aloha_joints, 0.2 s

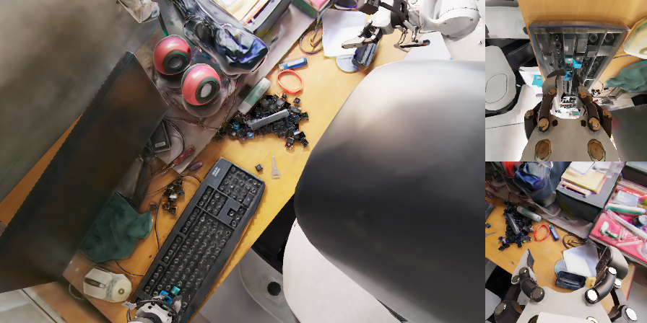R joints -130 -69 149 -121 -31 -50 48, 256 -455 167, 77 29 -57, 36 -93 1, 120. L joints -42 -66 107 -119 -152 0 -19, 246 331 64, 1 -25 -97, 100 4 0, 13. Camera 202 71 1008, 8 -13 -99, -83 -55 0
[-0.741, -1.148, 1.868, -2.073, -2.654, 0.006, -0.337, 0.11, -2.276, -1.199, 2.602, -2.115, -0.533, -0.875, 0.838, 1.00]

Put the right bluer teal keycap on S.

[-0.709, -1.142, 1.852, -2.054, -2.658, -0.003, -0.331, 0.06, -2.276, -1.199, 2.602, -2.115, -0.533, -0.875, 0.838, 1.00]
